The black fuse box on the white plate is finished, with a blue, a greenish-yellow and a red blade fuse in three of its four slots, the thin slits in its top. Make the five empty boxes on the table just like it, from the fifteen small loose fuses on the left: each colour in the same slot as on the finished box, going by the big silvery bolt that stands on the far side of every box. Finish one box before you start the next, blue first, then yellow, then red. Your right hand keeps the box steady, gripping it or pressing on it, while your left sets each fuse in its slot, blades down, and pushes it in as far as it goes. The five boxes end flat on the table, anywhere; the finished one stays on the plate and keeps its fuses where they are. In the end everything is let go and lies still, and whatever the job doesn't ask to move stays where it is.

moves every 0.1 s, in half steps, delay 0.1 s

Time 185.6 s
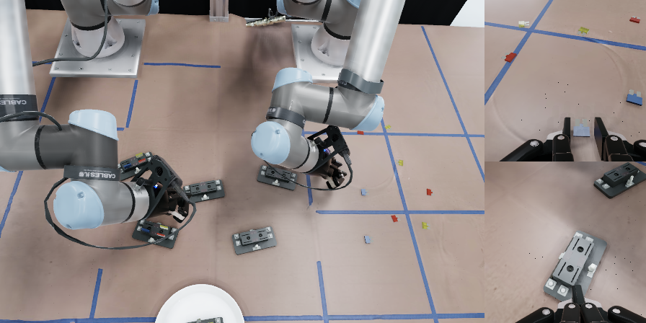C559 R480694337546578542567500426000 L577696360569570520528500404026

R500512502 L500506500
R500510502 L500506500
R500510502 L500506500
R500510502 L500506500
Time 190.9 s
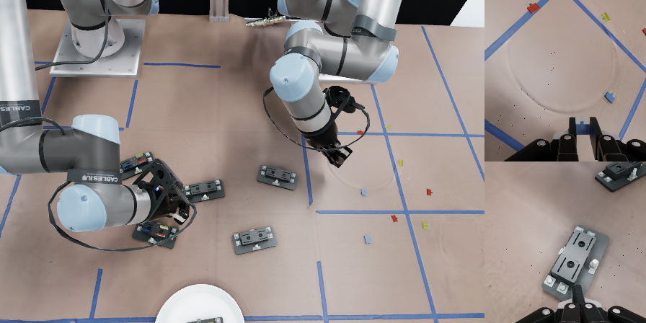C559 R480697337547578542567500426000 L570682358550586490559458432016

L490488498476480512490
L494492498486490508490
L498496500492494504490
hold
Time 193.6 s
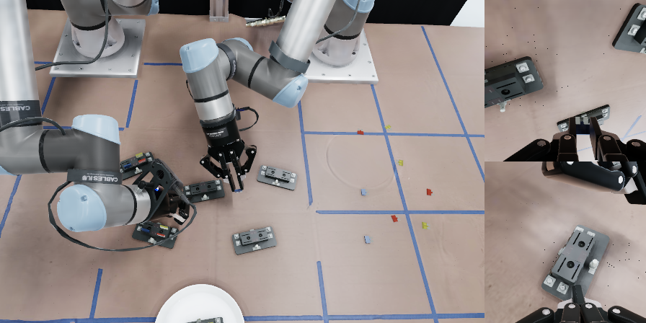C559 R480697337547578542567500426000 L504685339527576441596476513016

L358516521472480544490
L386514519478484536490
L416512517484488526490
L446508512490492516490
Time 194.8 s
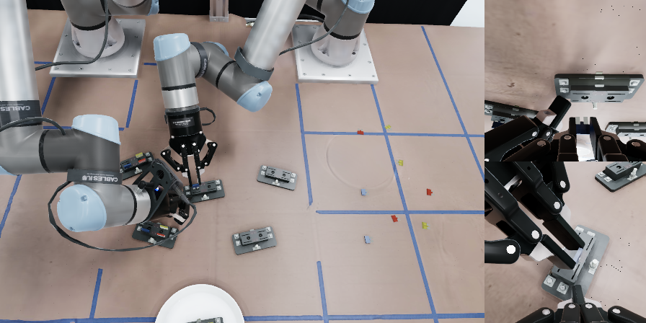C559 R480697337547578542567500426000 L484687342517572433597500525016

hold
hold
hold
hold
R500502500
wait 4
L500504502
L500508502
L500512502
L502514502
L502512502
L502512502
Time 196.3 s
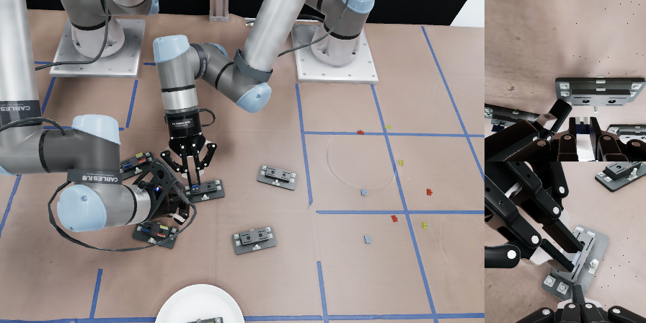C559 R480697337547578542567500426000 L484688342517572433597500525016

L502512502
L502512500
L500512500
L500510500
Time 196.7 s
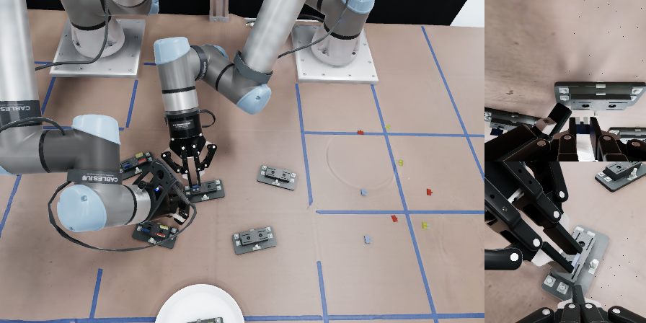C559 R480697337547578542567500426000 L484690342517572433597500525016

L500510500
L500508500
L500508500
L500506500
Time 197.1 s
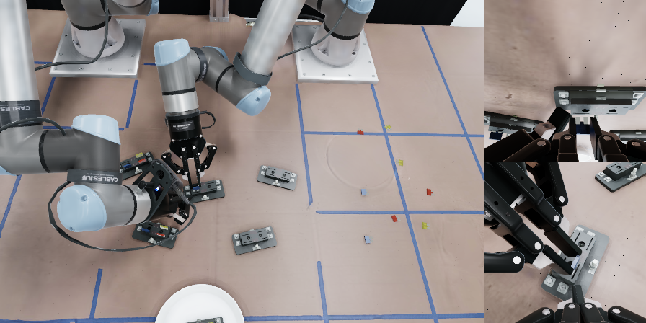C559 R480697337547578542567500426000 L484691343517572433597500525016

L500506500
L500504500
hold
L500504500
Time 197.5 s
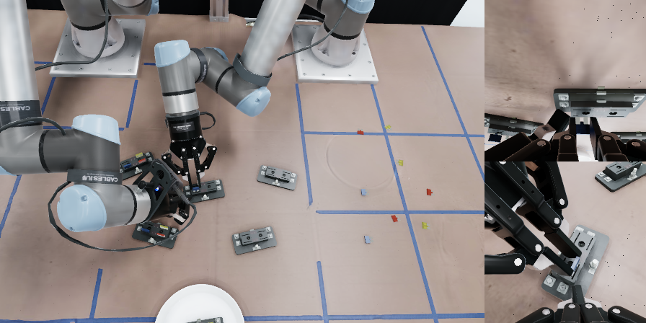C559 R480697337547578542567500426000 L484691343517572433597500525016

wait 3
L500502500
hold
L500502500
hold
L502504500
L502504500
L502504500
L502506500
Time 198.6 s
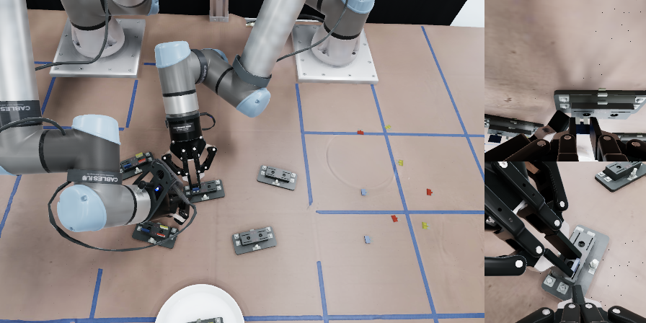C559 R480697337547578542567500426000 L484692342517572432597500525016

L502506502
L502506502
L502506502
L500504502
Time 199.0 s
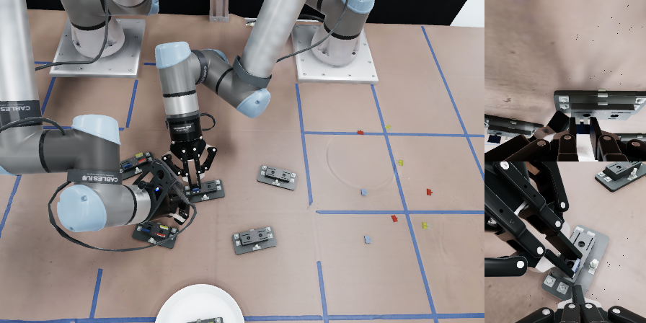C559 R480697337547578542567500426000 L484692342517572432597500525016

hold
hold
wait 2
L500500500500502500514
L500500500500502500508
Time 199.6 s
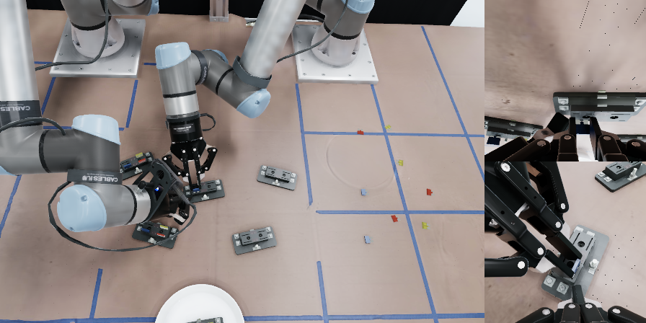C559 R480697337547578542567500426000 L484693342517572432597500525016

L500488498512502502508
L500478496524500504508
L502472496528500506507
L502470492536500508492
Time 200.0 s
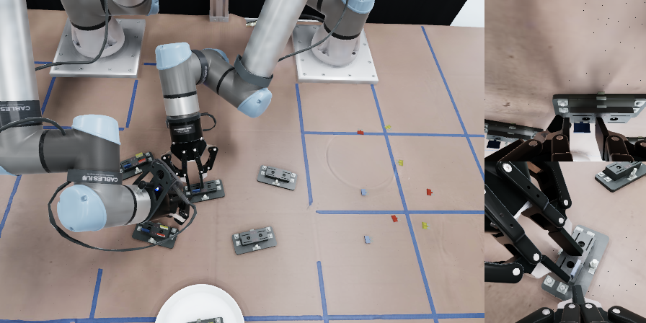C559 R480697337547578542567500426000 L484692342516576437597499524024

L502476492538500510495
L500482492536500510495
L500488494536498510483
L500492494534498510485
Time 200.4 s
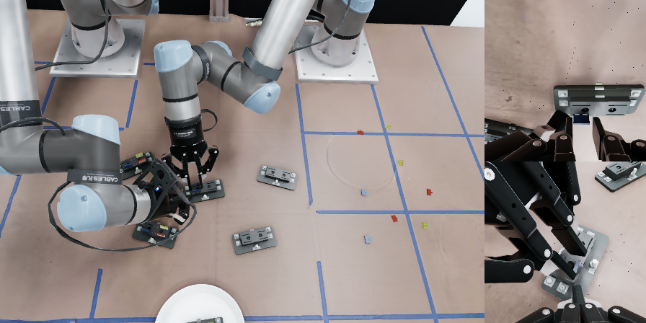C559 R480697337547578542567500426000 L484691342513585449597499524020

L500494494534498510488
L500494494528498508488
L500494494520500506494
L500496496512500504500
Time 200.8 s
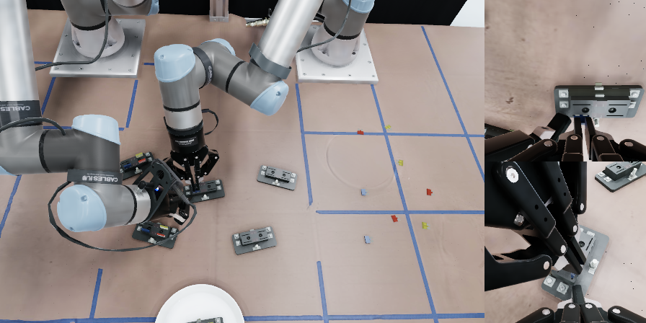C559 R480697337547578542567500426000 L484691341510592461597500525007

L500498496506500502500
L500498496
L500498496
L500500496
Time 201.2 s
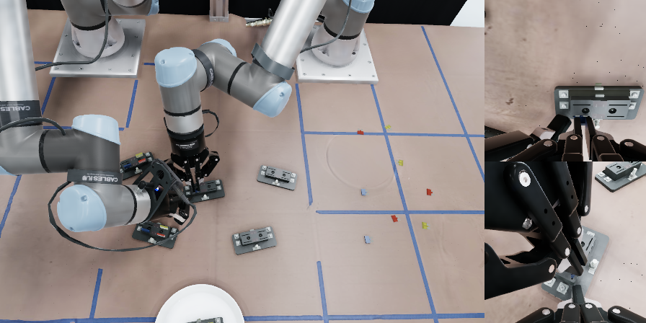C559 R480697337547578542567500426000 L484691341509593464597500525007

hold
L500502498
hold
L500502498
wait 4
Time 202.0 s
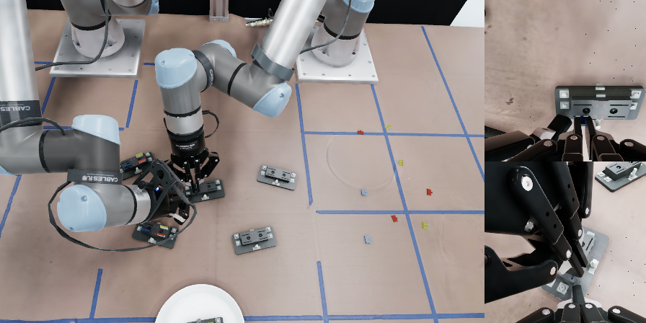C559 R480697337547578542567500426000 L484691341509593464597500525007

hold
L500488500500500500525
L500476500500500500525
L500468500500500500525
L504462500508496498525
